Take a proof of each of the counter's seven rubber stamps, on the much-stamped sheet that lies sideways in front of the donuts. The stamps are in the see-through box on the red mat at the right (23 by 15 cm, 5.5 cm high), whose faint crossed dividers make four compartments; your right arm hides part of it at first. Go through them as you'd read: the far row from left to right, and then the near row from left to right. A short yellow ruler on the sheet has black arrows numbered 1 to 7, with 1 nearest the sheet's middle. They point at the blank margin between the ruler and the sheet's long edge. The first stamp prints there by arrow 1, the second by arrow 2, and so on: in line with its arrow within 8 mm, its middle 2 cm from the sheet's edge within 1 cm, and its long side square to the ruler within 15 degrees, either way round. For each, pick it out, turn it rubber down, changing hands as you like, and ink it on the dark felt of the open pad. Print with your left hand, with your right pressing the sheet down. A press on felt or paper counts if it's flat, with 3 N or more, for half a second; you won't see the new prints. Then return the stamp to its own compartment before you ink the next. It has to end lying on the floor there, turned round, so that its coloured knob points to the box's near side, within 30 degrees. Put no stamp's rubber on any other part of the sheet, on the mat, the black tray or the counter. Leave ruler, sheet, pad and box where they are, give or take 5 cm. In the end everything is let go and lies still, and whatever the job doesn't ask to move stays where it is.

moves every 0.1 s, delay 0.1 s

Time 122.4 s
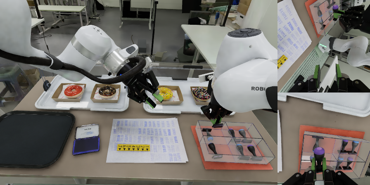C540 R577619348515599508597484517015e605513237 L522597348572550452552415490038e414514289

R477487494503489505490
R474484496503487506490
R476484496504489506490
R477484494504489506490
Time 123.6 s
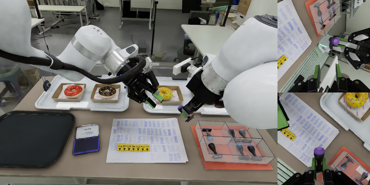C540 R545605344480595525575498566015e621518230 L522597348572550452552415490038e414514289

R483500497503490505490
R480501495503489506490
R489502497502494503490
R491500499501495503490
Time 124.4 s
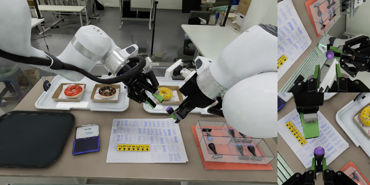C540 R535605342467591526561499579015e626517235 L522597348572550452552415490038e414514289

R493500499500496502490
R494500499501497502490
R494500499501497502490
R496501498
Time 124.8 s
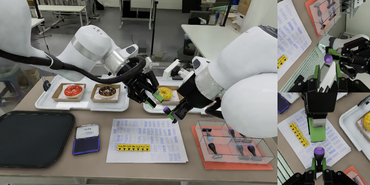C540 R532605342464590526557499582015e627517237 L522597348572550452552415490038e414514289

R498501499
hold
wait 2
L505503498499501500500
L509506496498501499500
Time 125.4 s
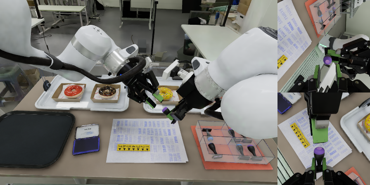C540 R532605342463589525556500583015e627517237 L522597348572550451552415490038e414515290

L516511493
L519512491499501499500
L515509491
L509505495
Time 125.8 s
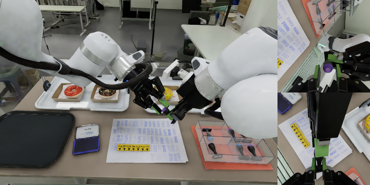C540 R532605342463589525556500583015e627517237 L528601345571548449551415491038e416516292

L502502500
hold
hold
hold
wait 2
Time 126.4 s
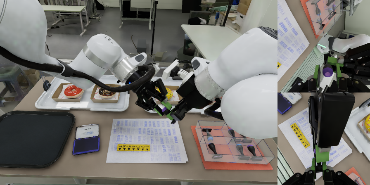C540 R532605342463589525556500583015e627517237 L529602344571548449551415491038e417516293

L501500499500500499462
L501500500500500500462
L500500500500500500465
L500500500500500500475
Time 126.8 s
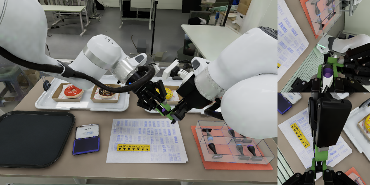C540 R532605342463589525556500583015e627517237 L529603344571548449551414491024e417516293

R501499499500500500514 L500499500500500500477
R501498499500500500509 L500499500500500500477
R505488496500500500509 L500499500500500500477
R509479494
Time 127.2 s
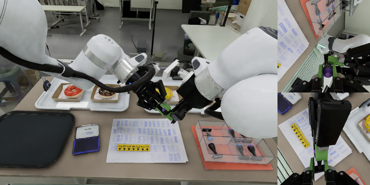C540 R532605342462589525556500583023e628517237 L529602344571548449551414491023e417516292

R511483495498504500500 L493502499501499502490
R509494499496508500500 L487505498502498505490
R504509505494511501500 L475509497504497510490
R501513507492513501500 L468511497506496512490
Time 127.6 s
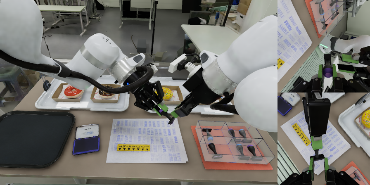C540 R535600340463590524562504578024e630519233 L526604344570552451555417490023e415515290

R500512507494510501500 L472509498505496510490
R499511507495510501500 L472509496505496510490
R500512506494512502500 L469512497505496512490
R501513506494510501500 L469511497505496512490
